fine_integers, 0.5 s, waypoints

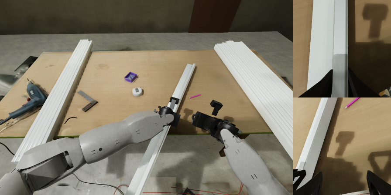R 561 -196 104, 74 11 -67, -18 -92 -34, 63. L 596 -63 51, 49 -27 -83, -43 -90 4, 20. Base. Camera 157 62 714, 67 1 -75, 0 -100 -1
56105,-19630,10358,-26237,4439,-11304,6250,59628,-6347,5114,27905,-6092,8417,2019,0,0,0

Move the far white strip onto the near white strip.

56112,-19643,10352,-26258,4456,-11288,6336,63768,-3525,8796,24928,-3846,6646,0,-1,4,3
